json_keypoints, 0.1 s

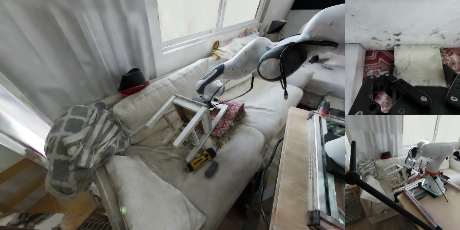R 608 -162 109, -1 42 -91, 99 -13 -8, 88. Camera 322 482 825, 48 -54 -69, -78 -62 -7
{"arm": {"points": [609.5, -212.0, 217.8, 554.3, -155.0, 112.8, 661.1, -169.2, 104.6]}}

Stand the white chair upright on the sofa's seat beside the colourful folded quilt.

{"arm": {"points": [608.1, -213.1, 214.3, 551.6, -161.1, 108.5, 654.6, -172.1, 99.1]}}
